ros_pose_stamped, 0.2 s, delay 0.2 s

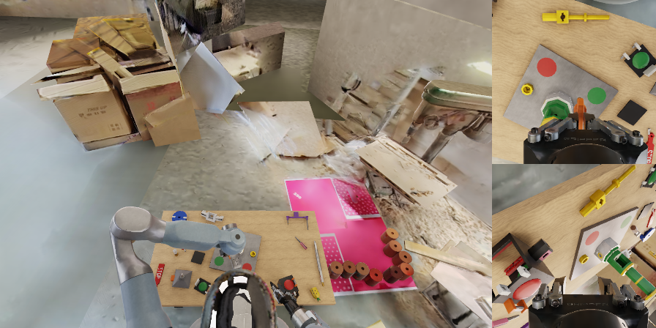R 293 -166 472, 77 37 -51, 3 79 61, 49. L 410 45 541, 24 7 -97, -27 96 0, 9. Camera -59 1 1676, 68 -3 -74, -1 -100 2
right_pose: {position: {x: 0.2933, y: -0.1663, z: 0.4715}, orientation: {x: 0.153, y: 0.857, z: 0.287, w: 0.400}}
right_gripper: {position: 0.0486}
left_pose: {position: {x: 0.4103, y: 0.0451, z: 0.5407}, orientation: {x: -0.137, y: 0.982, z: 0.018, w: 0.126}}
left_gripper: {position: 0.0088}

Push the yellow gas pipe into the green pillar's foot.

right_pose: {position: {x: 0.2972, y: -0.1496, z: 0.4658}, orientation: {x: 0.236, y: 0.881, z: 0.291, w: 0.288}}
right_gripper: {position: 0.0471}
left_pose: {position: {x: 0.4099, y: 0.0448, z: 0.5412}, orientation: {x: -0.137, y: 0.982, z: 0.018, w: 0.126}}
left_gripper: {position: 0.0000}
